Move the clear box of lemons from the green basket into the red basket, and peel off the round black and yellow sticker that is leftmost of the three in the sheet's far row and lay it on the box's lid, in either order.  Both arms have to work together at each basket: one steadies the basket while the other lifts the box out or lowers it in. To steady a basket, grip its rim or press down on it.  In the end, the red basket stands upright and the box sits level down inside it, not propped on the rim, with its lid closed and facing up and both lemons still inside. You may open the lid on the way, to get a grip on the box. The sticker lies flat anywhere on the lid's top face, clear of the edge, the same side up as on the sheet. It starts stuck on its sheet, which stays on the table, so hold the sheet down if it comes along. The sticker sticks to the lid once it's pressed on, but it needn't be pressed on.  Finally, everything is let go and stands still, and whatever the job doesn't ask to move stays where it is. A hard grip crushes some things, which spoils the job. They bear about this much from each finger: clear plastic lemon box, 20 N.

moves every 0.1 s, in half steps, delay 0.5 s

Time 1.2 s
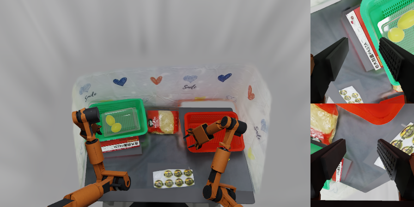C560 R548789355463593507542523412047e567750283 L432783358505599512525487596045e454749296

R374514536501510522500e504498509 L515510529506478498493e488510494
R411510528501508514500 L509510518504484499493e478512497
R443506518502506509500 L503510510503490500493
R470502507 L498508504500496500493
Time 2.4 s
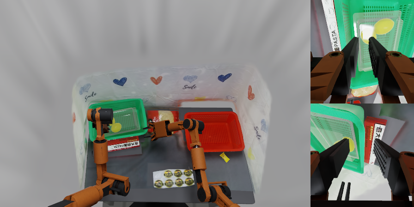C560 R493796371439577519515534407038e561747282 L441786375502597525484476596014e453751294

hold
hold
R490512503 L515514504496500501500
R482524506 L530528507493500500500
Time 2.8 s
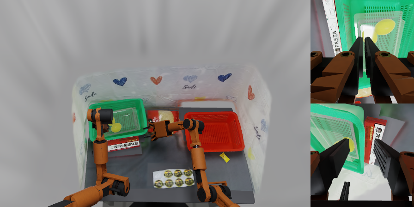C560 R493796371439577519515534407038e561747282 L441786374502597525484476596002e453752294

R476532508e521502517 L540536510492500499500e482502509
R472538509e525502523 L544538512490498497500e472502513
R474542512 L540542513489500498500
R470540510 L542540513489500498500
R476530508 L538534511492500499500e481494517
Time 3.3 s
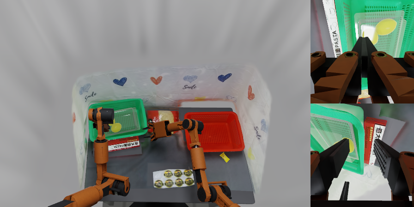C560 R492798371439577519515534407038e562747282 L443789375502597523484478596000e453751294

R484522505500498500500e514494522 L533528510493500498500e469498519
R490510503e515498516 L514516505
L503502500
hold
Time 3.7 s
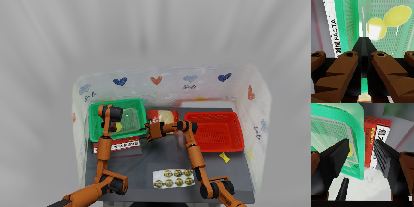C560 R486806373439577519515534407038e564747286 L451797377502599515483485597000e450751296

hold
hold
hold
R500500500500500500492 L500514500
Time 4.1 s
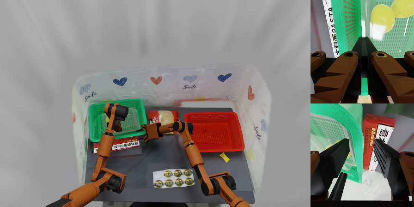C560 R482810374439577518516534407038e566746289 L457802378504599511482490598000e448750299

R502500499500500500492 L500528500
R500500500500500500484 L500538500e464516495
R500500500500500500484 L500544500e455518497
R500500500500500500484e517506509 L497546500
R500500500500500500487e521506511 L499544498
R504502502500500500492 L498530507501500502500e469508499
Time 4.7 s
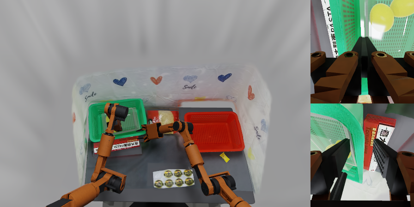C560 R482810374439577518516534407032e566746289 L457803379504599511482489598000e447750299

R502502499500500500492 L497518512504500502500e462504506
R499500498500500500492 L493508520506502501500
L495502526508500501500
Re518504511 L495500524507500502500
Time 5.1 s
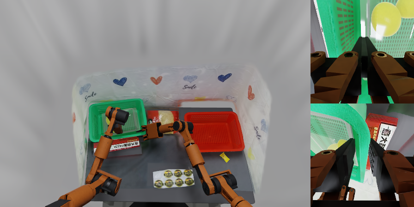C560 R482809374438577518516535407020e567746289 L457812379504599511482489598000e441753297

Re518504511 L497498522506500501500e473496511
L498498514e473498508
L495500506
hold
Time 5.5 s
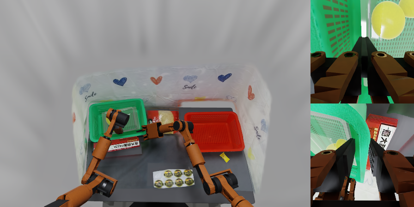C560 R482809375438577518516535408020e568746290 L456816382503599514483487598000e436754298

hold
hold
L500488503506500501500
L498476504508500501500
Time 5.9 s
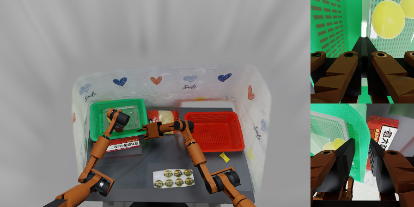C560 R483809375439577519515535407020e570747291 L457816385503599517484484597000e433753299

L498468507
L497464510
L497462512e478484524
L498460517e475482527
L495462519
L496462521
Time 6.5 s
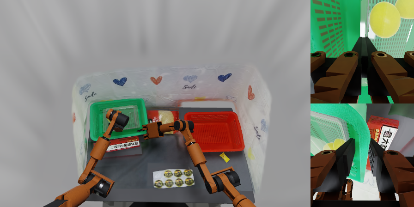C560 R483809375439577519515535407020e570747291 L456813385502598520483481597000e432754298

L496464521
L495466524
L506474465
L517480409497500500500e495540456
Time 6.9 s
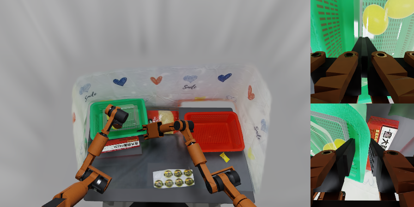C560 R483809376439577519515535407020e571747291 L456805387502598520483481597000e430751303

L509498433e493528470
L502502483
hold
hold
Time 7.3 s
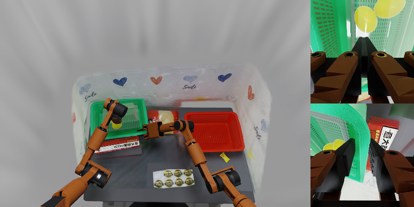C560 R483809376439577519515535407020e571747291 L455798390502598521483480596000e430747306

hold
L498538494497504500500
L495574486492508499500
L494588492496504501500
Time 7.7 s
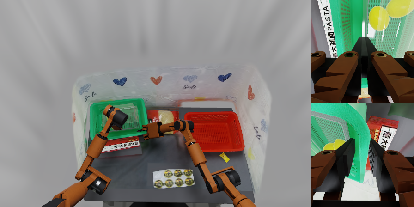C560 R483809375439577519515535407020e571747291 L457796380502598519483481597000e429752301

L498586504503500500500
L497552520520500503500
L494518535536500505500
L490478530531500504500
L489450518521500504500
L485432524514500502500
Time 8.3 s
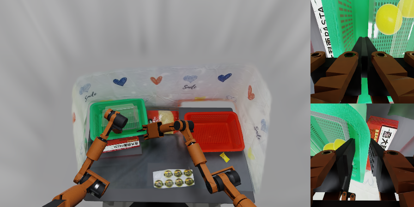C560 R483809375439577519515535408020e571747291 L456810379503598517486483598000e427755298

L481432525506500501500
L476430531
L474432535
L471442532497500500500
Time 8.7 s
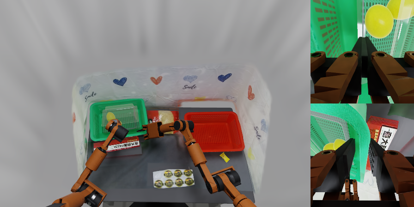C560 R483809375439577519515535408020e571747291 L455811385500593536486464592000e424761290

L472450529494500499500
L473474488488500497500
L476494448483500498500
L474530437479500499500
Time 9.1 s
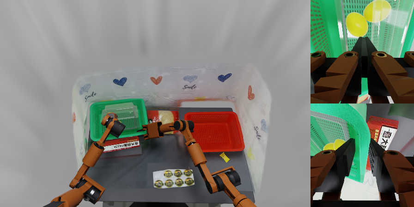C560 R483809375439577519515535408020e571747291 L451797391499592540487460591000e423757295

L471554442478500497500
L474568459480500497500e498514481
L482570476485500496500e505512484
L494540489492500499500
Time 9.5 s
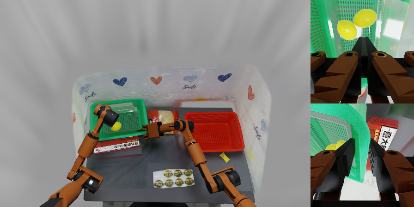C560 R483809375439577519515535407020e571747291 L445789391500594534487466593000e420752302

L498510497
hold
hold
hold
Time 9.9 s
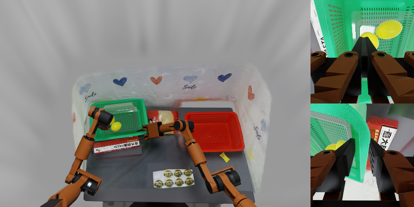C560 R483809375439577519515535407020e571747291 L439800381502598520486480597000e419754299

L504524502494500499523
L505548504489500498523
L504552502488500497519
L503550500485500496500
L501544502485500496500
L501538504485500496500
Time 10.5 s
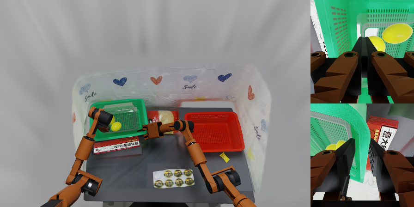C560 R483809375439577519515535407020e571747291 L438805380502599517486484598002e419754298

L499532506486500498500
L500524507489500498500
L501524504
L501526504
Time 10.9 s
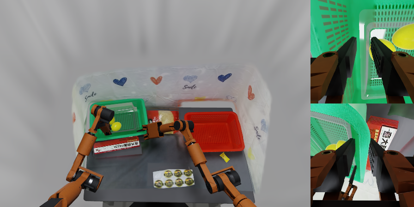C560 R483809375439577519515535407020e571747291 L439815380504600507486494599022e420751302

L501516502
L500504500
hold
hold
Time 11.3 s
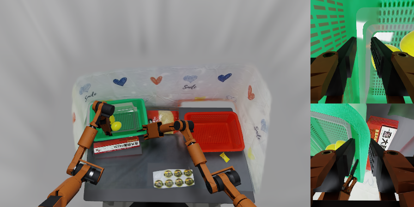C560 R483809375439577519515535407020e571747291 L439822381505600498486503599022e421746308

L502500499503500500495
L499500498503500500495
hold
hold
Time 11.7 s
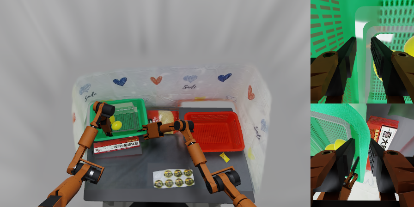C560 R483809375439577519515535407020e571747291 L439825381505600497486504599022e421746308

hold
hold
L502498499501500502495
L500496497501500502495
L499492498500498500495
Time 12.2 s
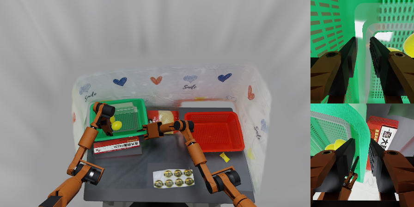C560 R483809375439577519515535407020e571747291 L440825382506600498487502599019e421747307

L500490500500500500506
L502488499
L502488499503500500500
L500488497
L500490497
L499488496503500500506
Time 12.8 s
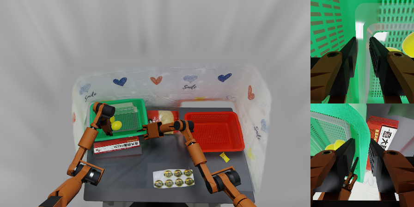C560 R483809375439577519515535407020e571747291 L439824381505600499486502599017e421747307

L501488494506500501500
L501490492507500502500
L501488492508500501506
L501490492507500500500
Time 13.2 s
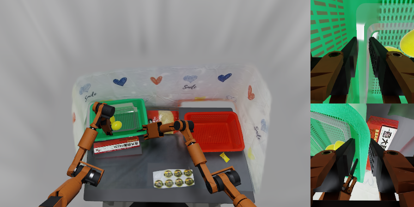C560 R483809375439577519515535407020e571747291 L440821381506600500486501599016e421748306

L500492493506500501500
L499496496504500502506
hold
hold
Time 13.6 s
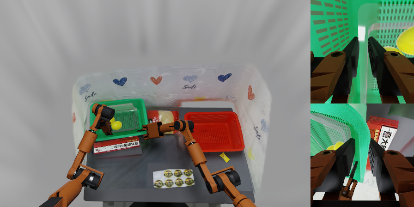C560 R483809375439577519515535407020e571747291 L440819380505600504486497599013e421751303

hold
hold
L500492497508500501500
L500484493516500501500
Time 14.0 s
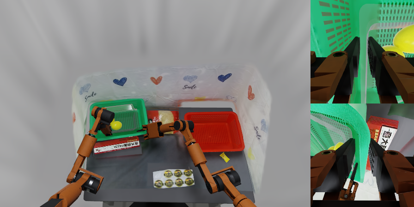C560 R483809375439577519515535407020e571747291 L440817379505600508486493599011e420754299

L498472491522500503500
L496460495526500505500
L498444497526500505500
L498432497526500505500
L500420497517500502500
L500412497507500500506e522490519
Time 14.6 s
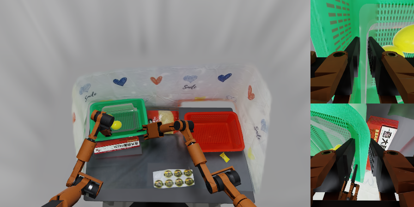C560 R483809375439577519515535407020e571747291 L440814378504599516486485598011e419757295

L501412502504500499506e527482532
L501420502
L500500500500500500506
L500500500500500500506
